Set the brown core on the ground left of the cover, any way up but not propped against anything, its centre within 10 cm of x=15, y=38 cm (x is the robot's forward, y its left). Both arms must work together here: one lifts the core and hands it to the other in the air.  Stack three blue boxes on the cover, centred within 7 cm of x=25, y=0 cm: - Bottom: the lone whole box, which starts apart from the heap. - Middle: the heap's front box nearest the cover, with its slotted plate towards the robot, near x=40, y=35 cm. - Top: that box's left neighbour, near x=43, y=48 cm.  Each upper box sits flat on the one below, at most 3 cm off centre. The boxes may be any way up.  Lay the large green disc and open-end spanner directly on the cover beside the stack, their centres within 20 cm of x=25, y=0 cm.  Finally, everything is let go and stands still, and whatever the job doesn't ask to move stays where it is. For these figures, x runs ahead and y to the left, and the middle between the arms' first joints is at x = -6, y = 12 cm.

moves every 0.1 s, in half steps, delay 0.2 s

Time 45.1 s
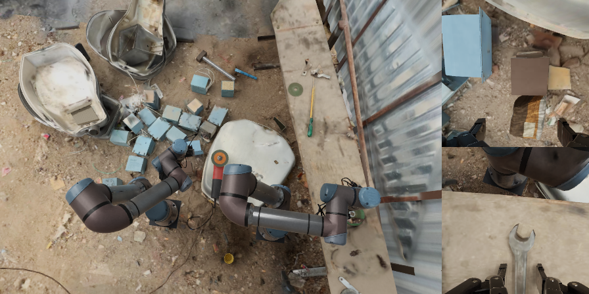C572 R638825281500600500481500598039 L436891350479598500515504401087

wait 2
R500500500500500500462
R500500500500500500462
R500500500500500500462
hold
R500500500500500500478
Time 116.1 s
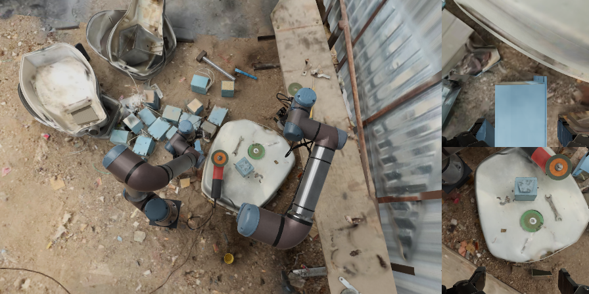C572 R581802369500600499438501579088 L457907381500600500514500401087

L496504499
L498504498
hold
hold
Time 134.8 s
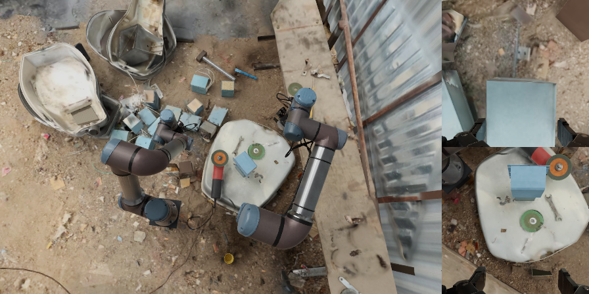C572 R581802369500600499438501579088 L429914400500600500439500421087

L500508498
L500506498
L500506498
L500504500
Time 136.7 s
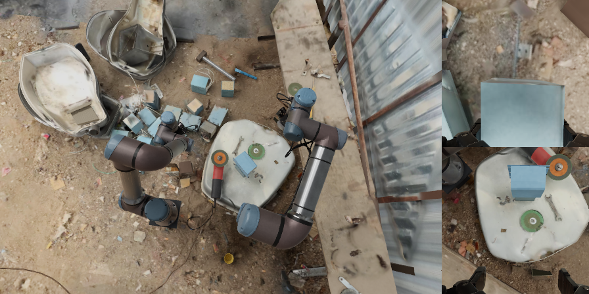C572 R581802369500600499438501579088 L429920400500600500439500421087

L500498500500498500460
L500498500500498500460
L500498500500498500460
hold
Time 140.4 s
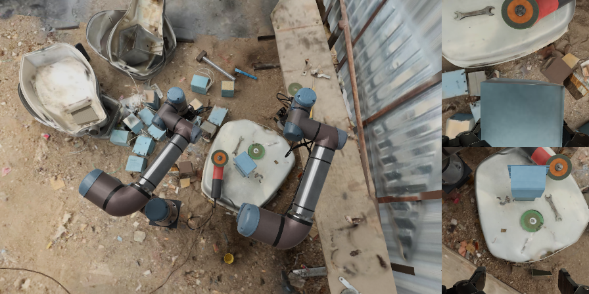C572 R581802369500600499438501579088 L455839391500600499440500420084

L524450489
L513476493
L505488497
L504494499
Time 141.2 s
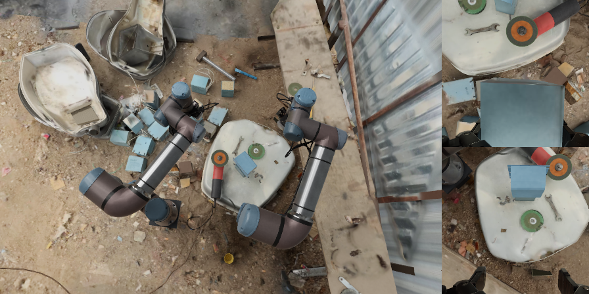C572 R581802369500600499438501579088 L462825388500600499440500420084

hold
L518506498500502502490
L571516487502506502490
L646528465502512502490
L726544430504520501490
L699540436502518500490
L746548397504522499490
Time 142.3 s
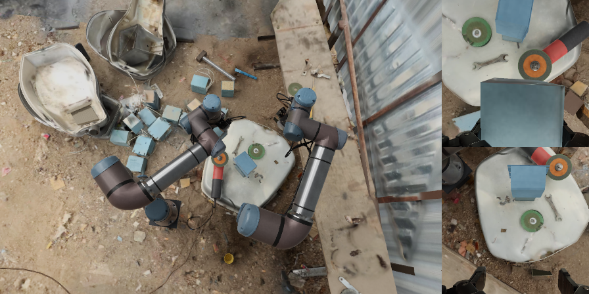C572 R581802369500600499438501579088 L496832377500600502432501427084

L705548328502520500490
L678546328502518500490
L646538347502516500490
L601528387502512500490
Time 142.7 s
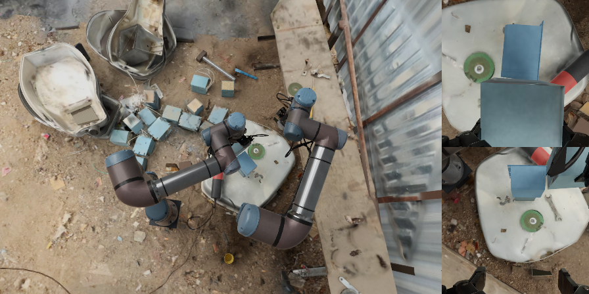C572 R581802369500600499438501579088 L522837359500600503426502433084

L560518428502508500490
L531512461
L514506481
L506504491
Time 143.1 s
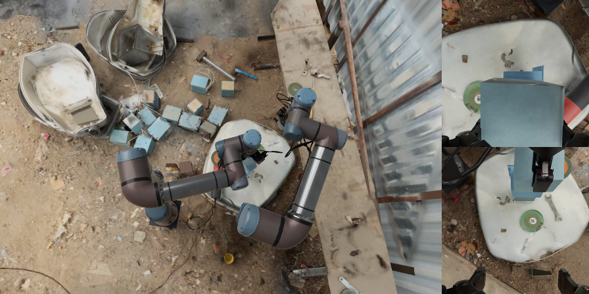C572 R581802369500600499438501579088 L537841344501600504422503437084

L503504495
L502502500
L500502500
hold
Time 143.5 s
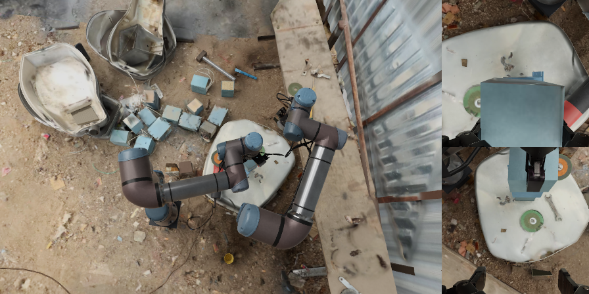C572 R581802369500600499438501579088 L538841343501600504422503438084

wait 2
L498502502
L498504502
L498504502
L500506500
L500506500
L500506500
L500506500
L500506500
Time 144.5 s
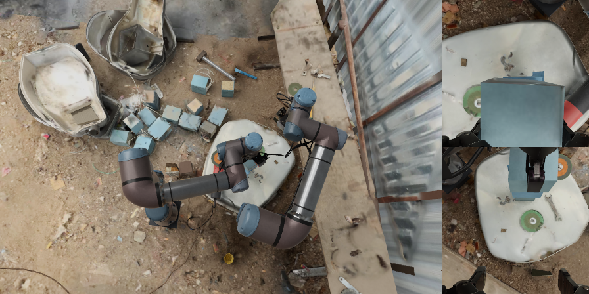C572 R581802369500600499438501579088 L538842343501600504422503438084

L500508500
L500506500
L500506500
L502506500
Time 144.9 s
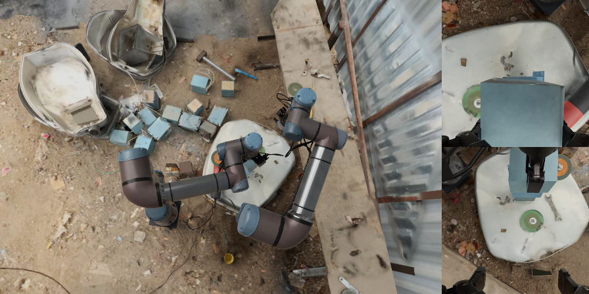C572 R581802369500600499438501579088 L538843343501600504422503438084

L502508500
L502508500
L500506500
L500508500
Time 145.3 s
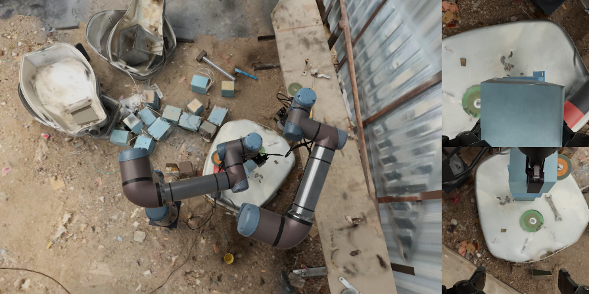C572 R581802369500600499438501579088 L538844343501600504422503438084

L500500500
hold
L498498500
L498496498
L498496498
hold
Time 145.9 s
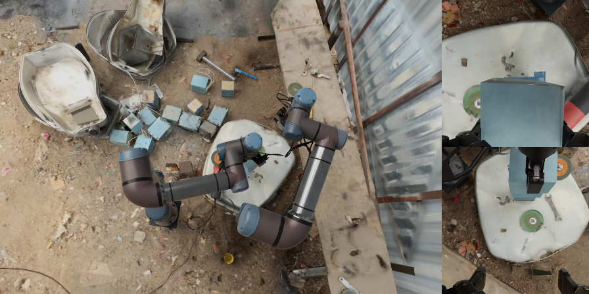C572 R581802369500600499438501579088 L538844343501600504422504438084

L500496500500500500514
hold
hold
hold
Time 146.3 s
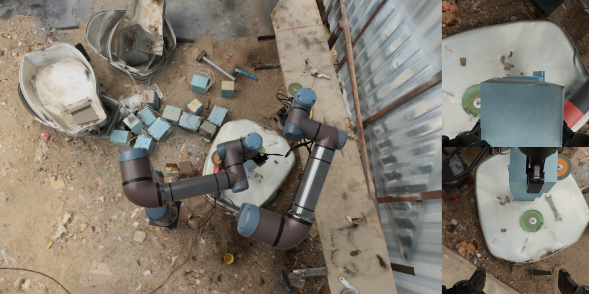C572 R581802369500600499438501579088 L538843343501600504422503438084

hold
L498504498
L498504498
L498504498
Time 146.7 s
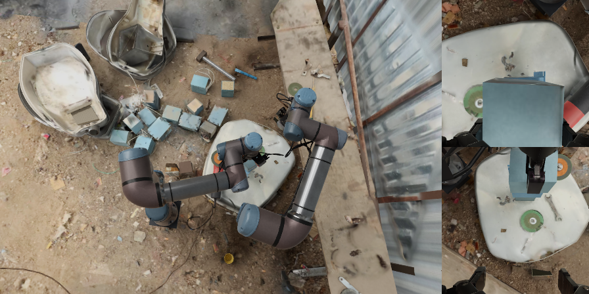C572 R581802369500600499438501579088 L538843343501600504422504438087

L498504498
L498504498
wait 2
L500482500
L500464500
L493424504
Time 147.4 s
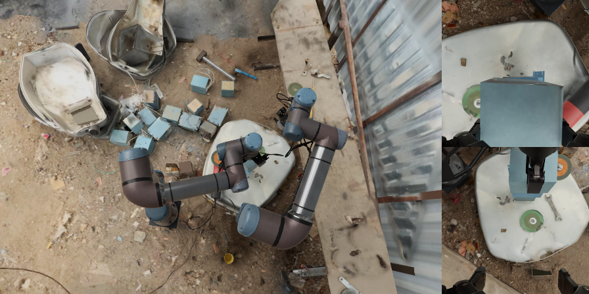C572 R581802369500600499438501579088 L538843343501600504422503438087

L487388507
L487402507
L489426506
L493454506
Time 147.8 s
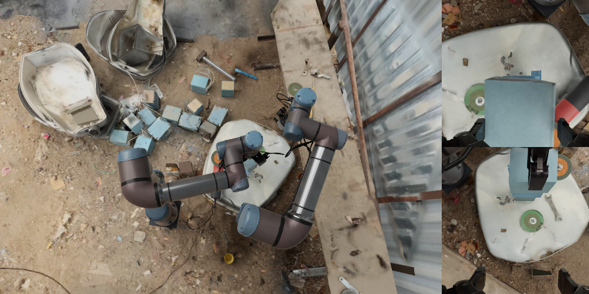C572 R581802369500600499438501579088 L537834343501600504422503438087

L496476503
L498488502
hold
L502504500
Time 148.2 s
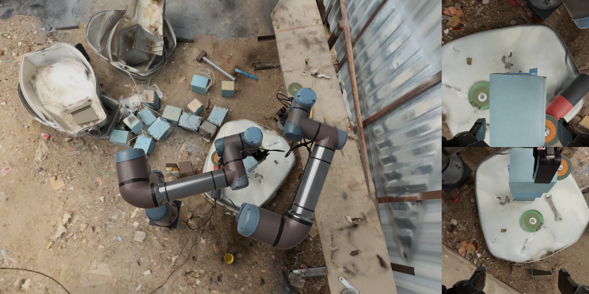C572 R581802369500600499438501579088 L536828344501600504422503438087

L502508500
L502508500
L502508500
L502508500
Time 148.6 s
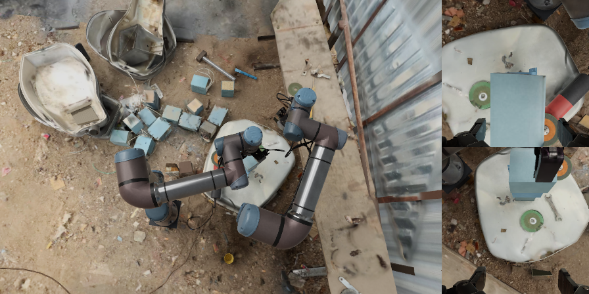C572 R581802369500600499438501579088 L536828344501600504422504438087

L502506500
L502504500
hold
hold
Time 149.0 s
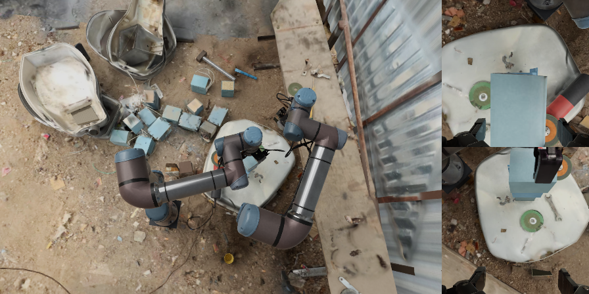C572 R581802369500600499438501579088 L536829344501600504422504438087

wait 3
L481496518500496500500
L434492565498486500500
L366486620496474501500
L295482664494462501500
L319486638496468501500
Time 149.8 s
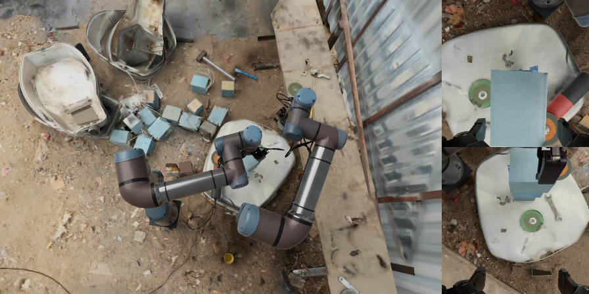C572 R581802369500600499438501579088 L534829346501600504423503436087

L288486641494462501500
L287486623494464499500
L308488600494468499500
L357492567496476499500
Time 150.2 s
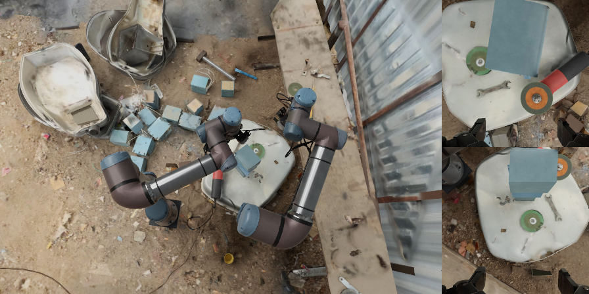C572 R581802369500600499438501579088 L508826366500600502434501424087

L408496540498484500500
L451498519500492500500
L475500509
L488500502
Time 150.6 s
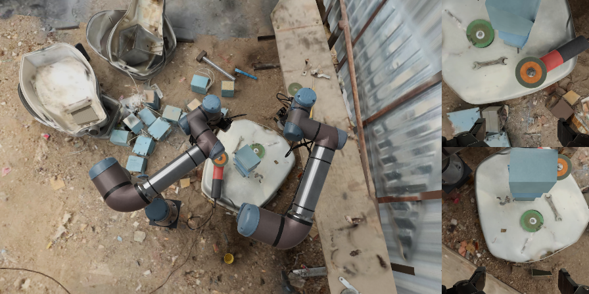C572 R581802369500600499438501579088 L493825374500600500442500419087

L492500502
L496500501
hold
hold
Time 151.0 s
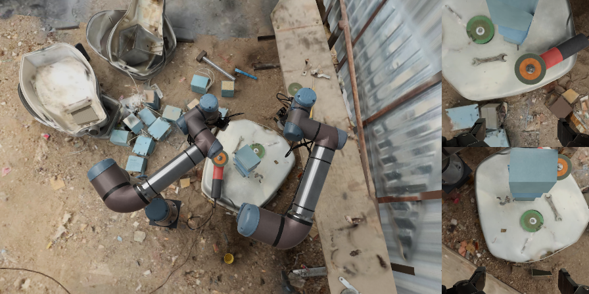C572 R581802369500600499438501579088 L491825375500600500443500418087

hold
hold
hold
hold
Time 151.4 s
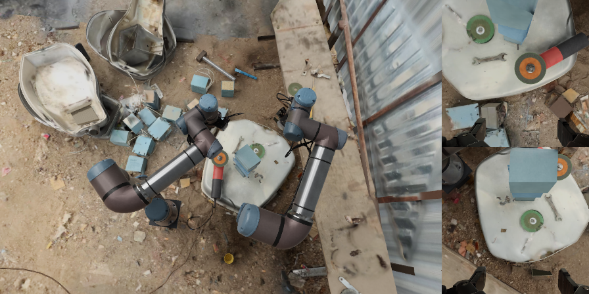C572 R581802369500600499438501579088 L490825375500600500443500418087

hold
hold
hold
hold
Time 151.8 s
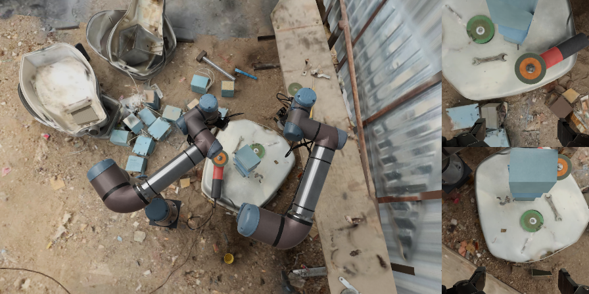C572 R581802369500600499438501579088 L490825375500600500443500418087

hold
hold
hold
hold
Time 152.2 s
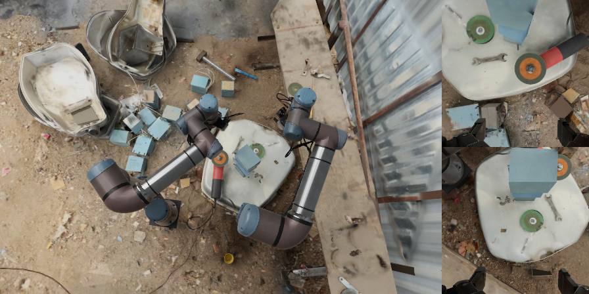C572 R581802369500600499438501579088 L490825375500600500443500418087

done
